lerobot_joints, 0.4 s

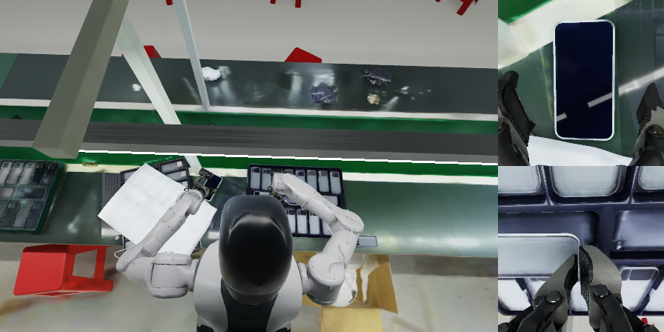R joints -30 -52 19 -97 -28 57 87, 375 -152 79, -2 1 -100, -3 -100 -1, 1. L joints 79 -44 -60 -109 53 10 -44, 432 229 74, 61 -21 -76, -41 -91 -8, 100. Camera 54 9 1323, 37 0 -93, 3 -100 1
{"right_j1.pos": -30.0, "right_j2.pos": -52.2, "right_j3.pos": 19.3, "right_j4.pos": -96.6, "right_j5.pos": -28.1, "right_j6.pos": 57.2, "right_j7.pos": 87.0, "right_grip.pos": 1, "left_j1.pos": 78.8, "left_j2.pos": -44.4, "left_j3.pos": -59.5, "left_j4.pos": -109.0, "left_j5.pos": 53.1, "left_j6.pos": 10.2, "left_j7.pos": -44.5, "left_grip.pos": 83}

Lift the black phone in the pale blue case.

{"right_j1.pos": -30.2, "right_j2.pos": -49.4, "right_j3.pos": 20.5, "right_j4.pos": -99.0, "right_j5.pos": -27.6, "right_j6.pos": 56.4, "right_j7.pos": 87.3, "right_grip.pos": 0, "left_j1.pos": 78.9, "left_j2.pos": -44.6, "left_j3.pos": -59.3, "left_j4.pos": -108.1, "left_j5.pos": 53.3, "left_j6.pos": 9.8, "left_j7.pos": -43.6, "left_grip.pos": 83}
